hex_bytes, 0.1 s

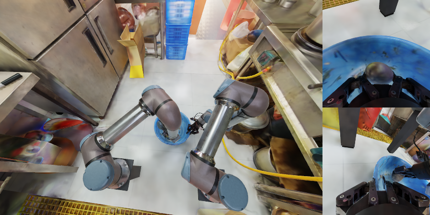R 237 1071 302, -62 64 -45, -78 -43 46, 25. L 21 1136 312, -18 94 -28, -83 0 56, 78. Camera 1208, -3 87 50, 100 4 0

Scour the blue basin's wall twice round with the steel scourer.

800800800800800800FF77C18018078037BA8028B5
